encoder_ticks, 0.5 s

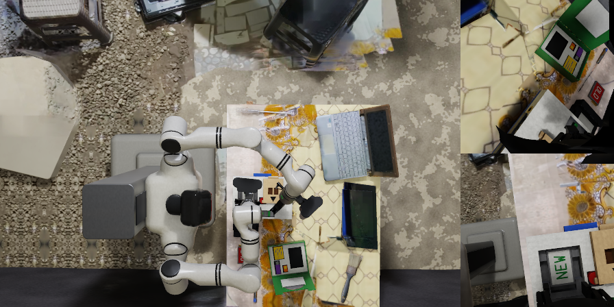R joints 95 88 -120 -89 -85 -104 187, 249 -15 128, 0 0 -100, 99 -11 0, 55. L joints -93 -88 133 36 61 87 -168, 358 -47 122, -20 -45 -87, -70 -55 45, 0. Camera 201 215 1998, -1 -3 -100, 100 0 -1
3129,3046,684,1040,1081,859,4179,55,987,1042,3562,2460,2742,3039,132,0

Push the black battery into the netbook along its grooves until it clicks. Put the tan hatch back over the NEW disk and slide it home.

3002,2923,719,867,1131,841,4353,54,987,1042,3562,2460,2742,3039,132,0
